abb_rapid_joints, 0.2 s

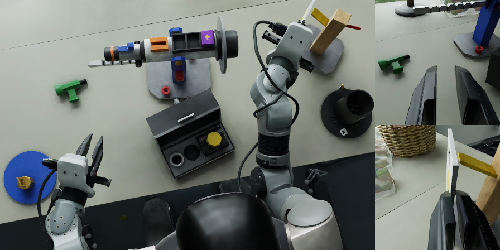R joints -35 3 -15 -8 3 44 -38, 396 -264 122, 74 -62 -26, -65 -76 -1, 4. L joints 22 28 30 -43 -32 35 -35, 251 191 116, 87 -42 -25, -43 -90 0, 16. Camera 77 42 933, 20 -4 -98, -21 -98 0
T_ROB_R: MoveAbsJ [-34.6,2.9,-15.4,-8.1,2.7,44.4,-38.1], vmax, fine, tool0;
T_ROB_R: g_MoveTo 3.9;
T_ROB_L: MoveAbsJ [22.0,28.5,29.7,-43.3,-32.3,35.3,-34.5], vmax, fine, tool0;
T_ROB_L: g_MoveTo 16.0;

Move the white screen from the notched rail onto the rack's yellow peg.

T_ROB_R: MoveAbsJ [-32.2,1.9,-15.4,-9.9,3.0,44.3,-36.4], vmax, fine, tool0;
T_ROB_R: g_MoveTo 0.0;
T_ROB_L: g_MoveTo 16.7;
